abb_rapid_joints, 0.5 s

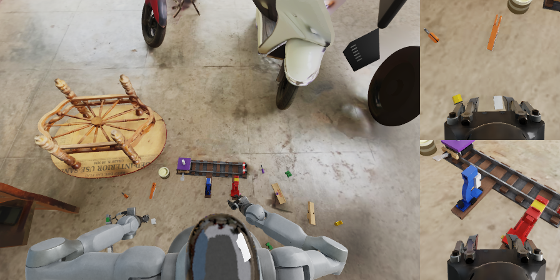R joints -50 41 -30 107 51 -33 22, 364 -105 151, 47 33 -82, 58 -82 0, 50. L joints 23 -2 68 -109 -103 7 -25, 245 430 159, 27 3 -96, 15 -99 1, 43. Camera 46 17 1541, 47 1 -88, 0 -100 -1
T_ROB_R: MoveAbsJ [-50.2,41.0,-29.5,107.1,51.4,-32.5,22.0], vmax, fine, tool0;
T_ROB_R: g_MoveTo 50.2;
T_ROB_L: MoveAbsJ [23.4,-2.3,68.3,-109.5,-103.3,6.9,-25.0], vmax, fine, tool0;
T_ROB_L: g_MoveTo 42.7;

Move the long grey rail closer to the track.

T_ROB_R: g_MoveTo 50.3;
T_ROB_L: MoveAbsJ [26.4,1.1,71.3,-103.1,-101.9,3.6,-15.7], vmax, fine, tool0;
